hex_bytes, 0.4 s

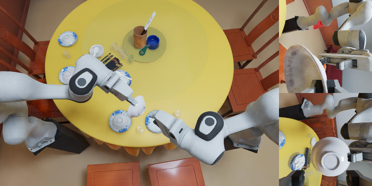R 54 747 193, -74 35 58, -29 -94 19, 57. L -32 721 257, 75 35 -55, 23 -93 -27, 4. Camera 1264, -1 92 39, 100 1 0

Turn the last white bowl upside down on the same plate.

7FC82D8848028378033D87FD83F80A79A81A811FFF
